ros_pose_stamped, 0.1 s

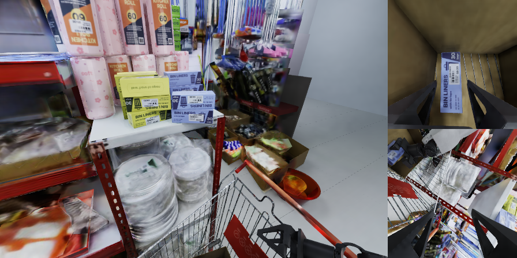R 396 -143 -247, 56 72 -42, -8 55 83, 78. L 478 -19 -717, 22 -53 -82, -95 -30 -6, 65. Base. Camera 148 61 223, 89 0 -45, -1 -100 0
right_pose: {position: {x: 0.3956, y: -0.1433, z: -0.2468}, orientation: {x: 0.102, y: 0.838, z: 0.461, w: 0.276}}
right_gripper: {position: 0.0777}
left_pose: {position: {x: 0.4780, y: -0.0193, z: -0.7169}, orientation: {x: 0.764, y: -0.570, z: 0.261, w: 0.154}}
left_gripper: {position: 0.0650}
base: {forward: 0.0000, left: 0.0000, turn_left: 0.000}

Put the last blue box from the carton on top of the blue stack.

right_pose: {position: {x: 0.3955, y: -0.1433, z: -0.2469}, orientation: {x: 0.102, y: 0.838, z: 0.461, w: 0.276}}
right_gripper: {position: 0.0785}
left_pose: {position: {x: 0.4804, y: -0.0175, z: -0.7294}, orientation: {x: 0.767, y: -0.565, z: 0.263, w: 0.153}}
left_gripper: {position: 0.0671}
